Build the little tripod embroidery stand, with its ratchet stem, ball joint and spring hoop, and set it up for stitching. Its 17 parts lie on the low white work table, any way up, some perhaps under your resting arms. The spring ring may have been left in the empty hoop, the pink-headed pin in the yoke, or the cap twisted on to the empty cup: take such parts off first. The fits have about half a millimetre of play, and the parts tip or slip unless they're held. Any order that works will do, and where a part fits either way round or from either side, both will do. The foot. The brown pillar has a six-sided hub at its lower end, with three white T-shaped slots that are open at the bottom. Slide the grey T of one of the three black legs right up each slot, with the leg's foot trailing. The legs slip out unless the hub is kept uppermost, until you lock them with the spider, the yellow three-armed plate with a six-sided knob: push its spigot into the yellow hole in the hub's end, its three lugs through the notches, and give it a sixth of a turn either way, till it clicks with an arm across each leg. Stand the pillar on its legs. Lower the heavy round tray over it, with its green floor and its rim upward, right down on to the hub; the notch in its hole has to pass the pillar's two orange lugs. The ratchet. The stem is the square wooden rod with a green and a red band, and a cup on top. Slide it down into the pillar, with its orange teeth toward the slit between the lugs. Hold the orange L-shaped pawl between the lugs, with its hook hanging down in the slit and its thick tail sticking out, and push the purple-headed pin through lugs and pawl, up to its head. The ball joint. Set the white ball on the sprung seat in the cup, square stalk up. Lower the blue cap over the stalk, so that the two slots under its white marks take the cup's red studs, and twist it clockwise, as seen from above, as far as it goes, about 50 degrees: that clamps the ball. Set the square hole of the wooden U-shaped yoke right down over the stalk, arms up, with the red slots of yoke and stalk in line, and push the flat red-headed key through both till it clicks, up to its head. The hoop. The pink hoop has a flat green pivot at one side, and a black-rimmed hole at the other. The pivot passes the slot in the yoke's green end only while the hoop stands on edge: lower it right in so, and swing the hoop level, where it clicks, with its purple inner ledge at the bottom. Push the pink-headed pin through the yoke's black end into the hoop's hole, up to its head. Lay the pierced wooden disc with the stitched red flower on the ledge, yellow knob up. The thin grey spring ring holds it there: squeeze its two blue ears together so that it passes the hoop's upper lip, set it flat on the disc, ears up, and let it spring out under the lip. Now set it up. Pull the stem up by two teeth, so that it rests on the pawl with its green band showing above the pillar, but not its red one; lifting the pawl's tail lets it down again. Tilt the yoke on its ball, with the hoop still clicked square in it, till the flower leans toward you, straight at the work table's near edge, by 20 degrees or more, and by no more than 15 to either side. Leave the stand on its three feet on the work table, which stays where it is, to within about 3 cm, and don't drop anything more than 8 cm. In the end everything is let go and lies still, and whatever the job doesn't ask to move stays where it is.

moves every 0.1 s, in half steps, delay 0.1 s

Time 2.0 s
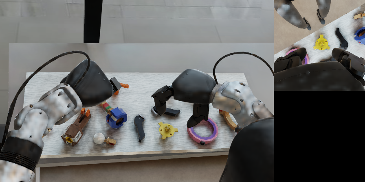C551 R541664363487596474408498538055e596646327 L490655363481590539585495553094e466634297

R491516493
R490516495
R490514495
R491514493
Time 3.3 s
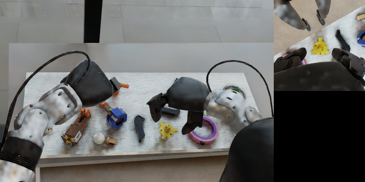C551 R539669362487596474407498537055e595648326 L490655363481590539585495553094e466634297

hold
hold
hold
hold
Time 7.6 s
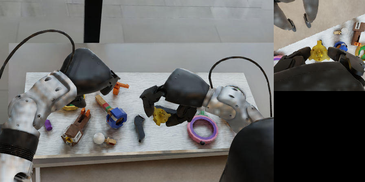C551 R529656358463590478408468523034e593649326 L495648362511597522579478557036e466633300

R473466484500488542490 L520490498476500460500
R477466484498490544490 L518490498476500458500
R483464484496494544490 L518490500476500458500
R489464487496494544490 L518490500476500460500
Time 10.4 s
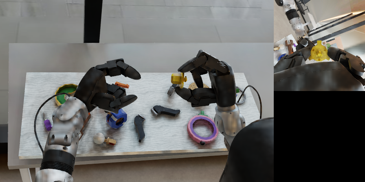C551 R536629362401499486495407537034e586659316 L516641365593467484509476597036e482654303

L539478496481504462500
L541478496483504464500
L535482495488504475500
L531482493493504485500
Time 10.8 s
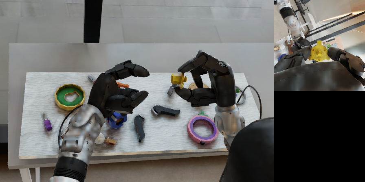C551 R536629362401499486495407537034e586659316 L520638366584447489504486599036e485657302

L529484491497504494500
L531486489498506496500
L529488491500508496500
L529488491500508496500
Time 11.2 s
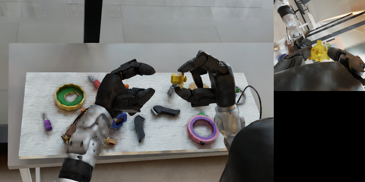C551 R536629362401499486495407537034e586659316 L523636365583445491502488599036e487658302

L529486491500506496500
L529484489502506496500
L523488490502506496500
L519494492502506498500
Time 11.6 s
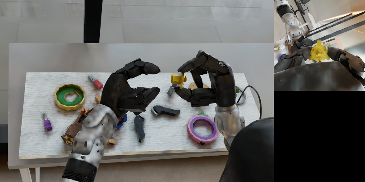C551 R536629362401499486495407537034e586659316 L525635365582443492502488599036e488659302

L517496492502506500500
L515496491502508500500
L515496491502508500500
L515496491502508500500
L511494493
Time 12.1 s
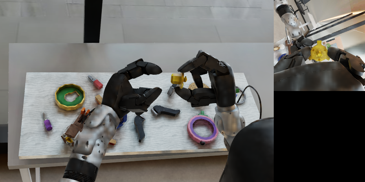C551 R536629362401499486495407537034e586659316 L526635365582443490504488599036e488659302

L509496495
L504498496
hold
hold
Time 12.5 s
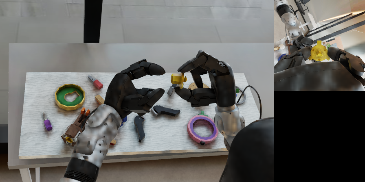C551 R536629362401499486495407537034e586659316 L527634364582443488505488599036e488659303

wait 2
L510494501
L518490502498500500500
L522490502
L520492502
L518492502498502502500
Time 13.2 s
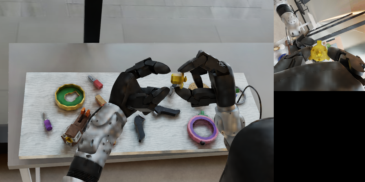C551 R536629362401499486495407537034e586659316 L530632364581443489506488599036e489659303

L516494501
L514496501
L512496501
L510496501
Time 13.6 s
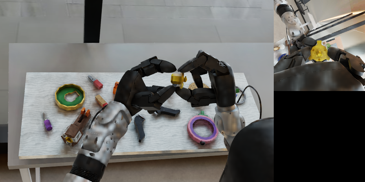C551 R536629362401499486495407537034e586659316 L532631364582444488507489599036e489659304

L508496501
L506498501
hold
L502500502498500500465
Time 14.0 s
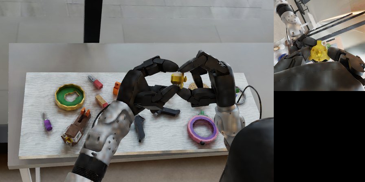C551 R536629362401499486495407537034e586659316 L533631364582444488507489599036e490659305

L502502502498500500465
L500500502498500500478
L498500504500498500487
L498500502500498500487
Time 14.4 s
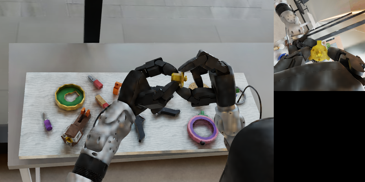C551 R537629363401499486496408538034e586659317 L534631364582444487508489599016e490659305

L498500502500498500487
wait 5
R500500500500500500521
R500500500500500500521
R512500501500500500518
R523502508498502500511
R521502510496504502508 L502500496
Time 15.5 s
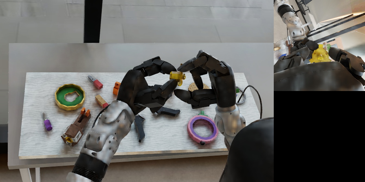C551 R537629361401501484493407535044e587659317 L533631365582444490506490599016e490659305

R525500512496504504506 L502500496
R523502512496504504506
R525502512496504502505
R525502512496504502505
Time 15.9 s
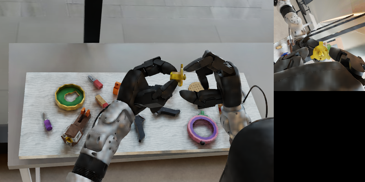C551 R540629362401501484494407535045e588659317 L533631364582443488507489599016e490659305

R525502512496504502505
R525502512494504503505
R521502512494504503505
R517500512496504504505
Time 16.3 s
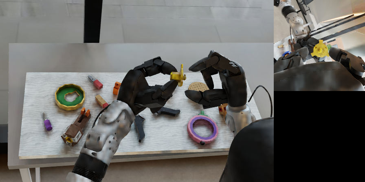C551 R543629362401501484494407536045e590659317 L533631364582443488507489599016e490659305

R511500509496504502505
R509502509496506502505
R509500509496506502500
R509500511496506502500
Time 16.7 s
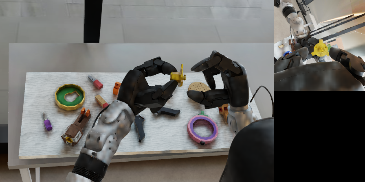C551 R544629363401500485494407536046e590659316 L533631364582444488507489599016e490659305

R505500509
R504500504
hold
hold
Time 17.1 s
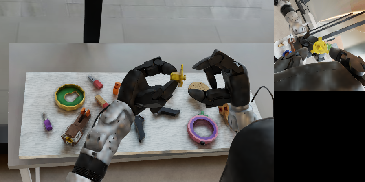C551 R544629364401500486495408538046e591659316 L533631364582444488507489599016e490659305

hold
hold
R518498502
R536494503
R560488505
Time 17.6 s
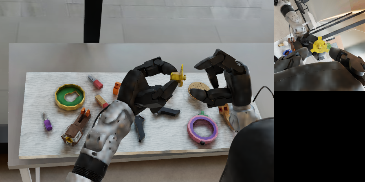C551 R547629364401500487495407538046e593658316 L533631364582444488507489599016e490659305

R572482507
R564484506
R564480506 L502494500501500508490
R570478506 L502488500502500518490
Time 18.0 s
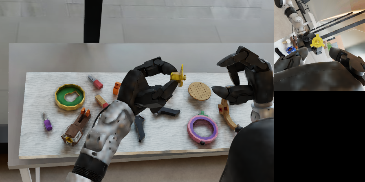C551 R558626365401500486494408538046e599655316 L533631364582445488507489599016e489658305

R570476506 L504486500502500520490
R562474506 L506494499504500526490
R558474505 L506502499503500534490
R540482506 L506512499504500543490
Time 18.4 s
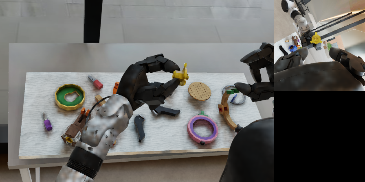C551 R569623366401500486494408538046e603652316 L534629364590459486510489599016e485655307

R520490504 L508520499504502545490
R508496501 L508524499506500545490
R504496500 L506526501506500545490
R504496500 L506528501506498545490
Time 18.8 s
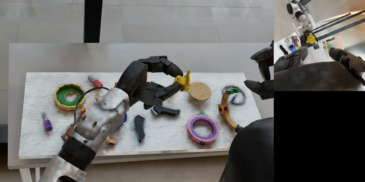C551 R571622366401499486495408538046e604651316 L536633363597486483515489598016e481650309

R504498500 L506530503506498545490
L504532502506498545490
L504534504506498545490
L502536504508498545490
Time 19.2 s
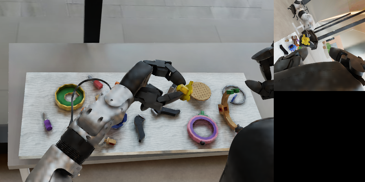C551 R572622366401499486495408538046e604651316 L538638362597513481520491597016e478645312

L502536504508498545490
L502538504508498545490
L501538506508498545490
L501540506508496545490
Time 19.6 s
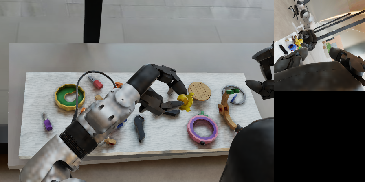C551 R572622366401499486495408538046e605651316 L540645361590539479525493597016e478641315

L499542508508496545490
L499544508508496547490
L499546508508496547490
L501548508510496545490
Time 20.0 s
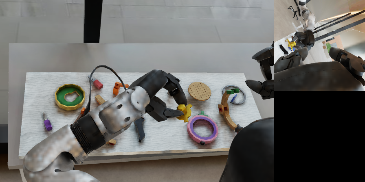C551 R572622366401499486495408538046e605651316 L541653360575563480528497596016e480638319

L501552508510496545490
L501556510510496545490
L499562512510496545490
L497564514509496535490
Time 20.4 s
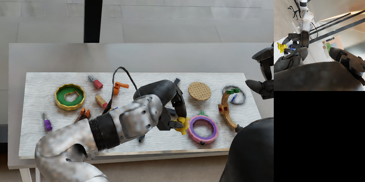C551 R572622366401499486495408538046e605651316 L543663359556581481530502595016e484637323

L493564515510494525490
L492544517509494513490
L495528516508496505490
L497514516506498501490
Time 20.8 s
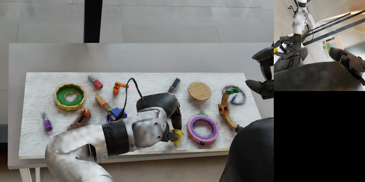C551 R572622366401499486495408538046e605651316 L542673359546587482529504596016e487639324

L499510514506498501490
L499504514506496501490
L499504514506496499490
L499504512
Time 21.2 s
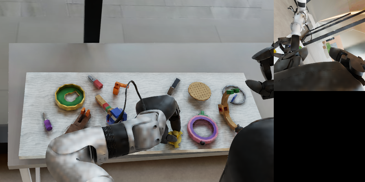C551 R572622366401499486495408538046e605651316 L543675359547587483529503596016e487640323

L497504512
L495504510
L495504510
L493504509502496502526
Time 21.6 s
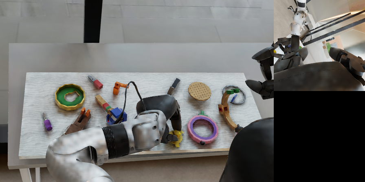C551 R572622366401499486495408538046e605651316 L543675359547587484530502596016e487640323

L493504509502496502526
L493504507500496502520
L497498506502498500514
L500498502500498500511
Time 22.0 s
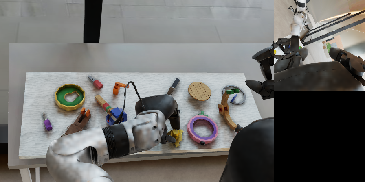C551 R572622366401499486495408538046e605651316 L542676360546587485528502596029e487640323

L502496502502500498508
L504494502502500498507
L502494502502502498506
L502494502502502500505
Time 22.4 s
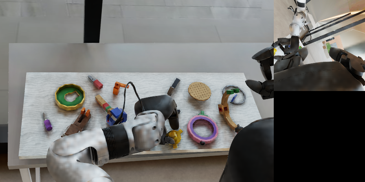C551 R572622366401499486495408538046e605651316 L542676360547587485527502596032e487640323

L502496500502502500505
L496488502500500500505
L490480503500500500505
L490482503500500500505
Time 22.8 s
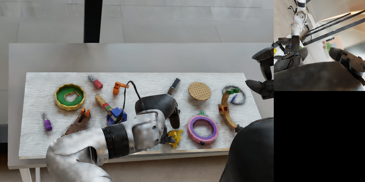C551 R572622366401499486495408538046e605651316 L541674361547587486528501596032e487640323

L492484501498500500505
L492486501498500500505
L490484501498498500505
L490484501498498500505
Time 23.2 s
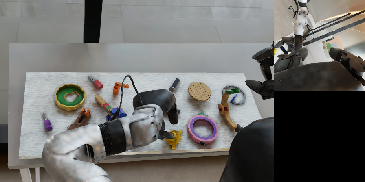C551 R572622366401499486495408538046e605651316 L540671361546587486528500596033e485638323

L492484501496500500505
L492484501498500500505
L492488501
L496494500
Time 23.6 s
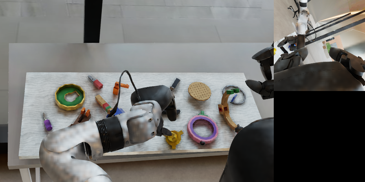C551 R572622366401499486495408538046e605651316 L539669362546587486528501596033e484636323

L498498500
hold
hold
L488488501512500501515
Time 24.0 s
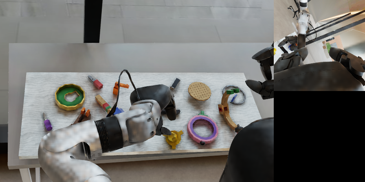C551 R572622366401499486495408538046e605651316 L538669362546587486528501596033e483636323

L476480502526502502515
L472476499540506504513
L474478500546508504509
L478484496546510506507
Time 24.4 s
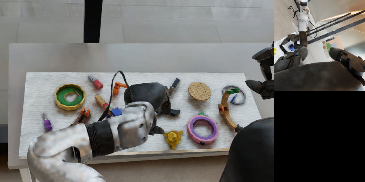C551 R572622366401499486495408538046e605651316 L533665362545589502529484594042e479635319

L478486496546512506506
L478488496546514506506
L478490494545516508505
L480492494545518508505
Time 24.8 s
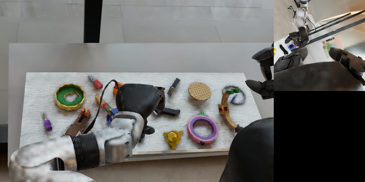C551 R572622366401499486495408538046e605651316 L528663362542588523536461585043e473634313

L481492492543520510505
L481494492541522510505
L478496494541522512505
L479500492539524514505
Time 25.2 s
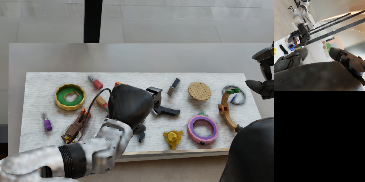C551 R572622366401499486495408538046e605651316 L525661361541582541547443567043e469632308

L479500492537524515505
L477502492535526517505
L477504492535526517505
L475506490530528519500
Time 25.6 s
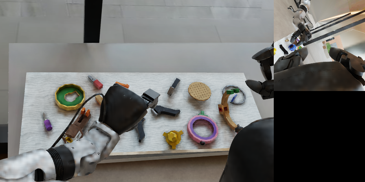C551 R572622366401499486495408538046e605651316 L521659361541574554561434544044e467630305

L473506489528528519500
L471506489526530520500
L473506491524532522500
L471506491520532526500
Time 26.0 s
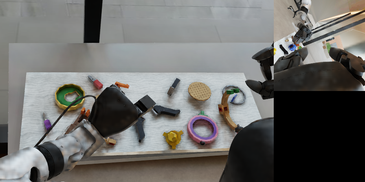C551 R572622366401499486495408538046e605651316 L517659360543568559574436519044e466627304

L469508491518532526500
L469510491516532528500
L467510493511532529500
L465510493507530531500
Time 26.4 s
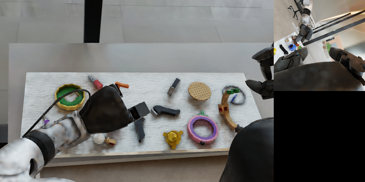C551 R572622366401499486495408538046e605651316 L513658359545568558585448495044e466624306

L463510493505530531500
L463510491501528532500
L463510491499528534500
L465512491493526535500
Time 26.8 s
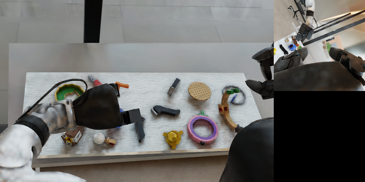C551 R572622366401499486495408538046e605651316 L508658358543574553590466474044e467621308

L463512493491524537500
L465512491487522537500
L463512491482518539500
L463514491478514538500
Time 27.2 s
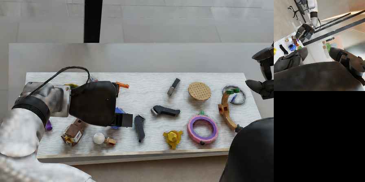C551 R572622366401499486495408538046e605651316 L503659357532584543591485460044e469617312

L463514491476512540500
L463516491474506540500
L461514490472502540500
L461516490472498538500
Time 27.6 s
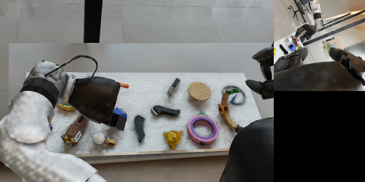C551 R572622366401499486495408538046e605651316 L498660356514594530589502454044e473614317

L461516490470494537500
L461518490470490537500
L459518492470486537500
L457520492473480536500
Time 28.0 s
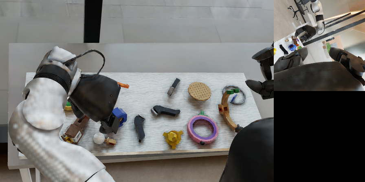C551 R572622366401499486495408538046e605651316 L494662355492599515587514454044e478612322

L459520492475478534500
L466514495482482524500
L474514498489486515500
L478514498493490509500
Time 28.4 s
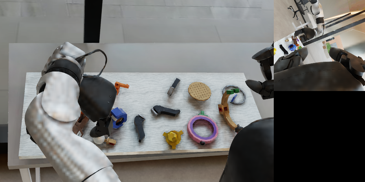C551 R572622366401499486495408538046e605651316 L489665354476597503588523458044e482613325

L482516498495492506500
L482518496495494506500
L484518497497494506500
L484518499497494506500e509502507
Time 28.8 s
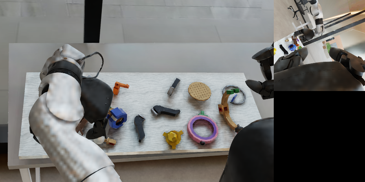C551 R572622366401499486495408538046e605651316 L488668354474597501588524460044e483615326

L486514499497494506500e509498507
L490508499498494502500
L492504499498494500500
L494500501
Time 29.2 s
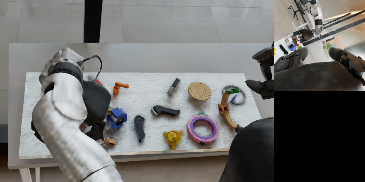C551 R572622366401499486495408538046e605651316 L487669354472596499588525460044e484615327

L494500501
L492500499
hold
hold
